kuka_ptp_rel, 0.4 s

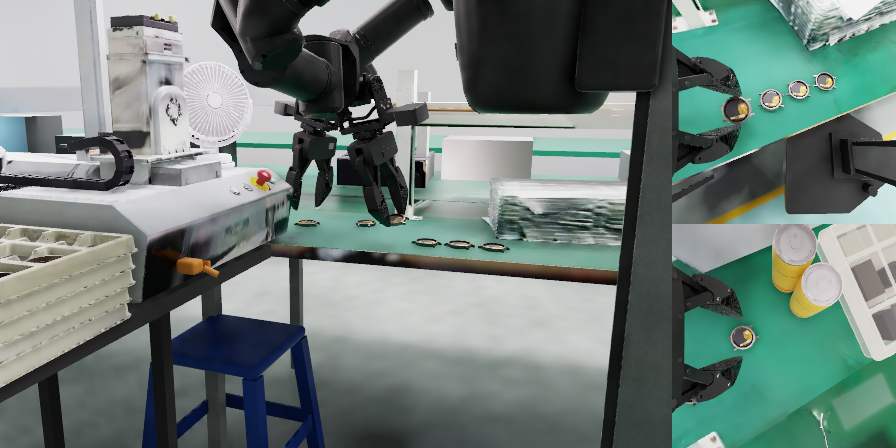R joints -94 -14 132 -62 -163 23 -38, 556 -119 45, 21 -3 -98, -11 -99 1, 59. L joints -60 19 -88 -88 -25 -19 -67, 307 -100 54, -18 -27 -95, -3 96 -27, 44. Camera -342 827 277, 64 -74 -21, -76 -65 0

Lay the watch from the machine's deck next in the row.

R: GRIP(59.4)
L: PTP_REL {A1 -6.91, A2 -8.98, A3 -8.46, A4 5.82, A5 -4.18, A6 -5.48, A7 -0.60}
L: GRIP(31.2)
